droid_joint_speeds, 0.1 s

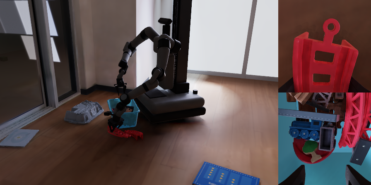R joints -40 47 -70 -116 13 53 -34, 388 -63 199, -1 29 -96, 99 -13 -5, 41. L joints -25 28 -35 -60 -12 25 -46, 535 253 59, 15 -20 -97, -86 -50 -3, 44. Torso joints 32. Base. Camera 888 1773 908, -32 -88 -34, -94 34 0

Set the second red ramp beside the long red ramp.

[0.13, 0.01, -0.49, -0.12, -0.58, 0.05, 0.55, 0.53, 0.04, -0.34, 0.28, 0.54, -0.36, -0.29, -0.01, 1.00, 0.000, 0.000, 0.000, 0.00]
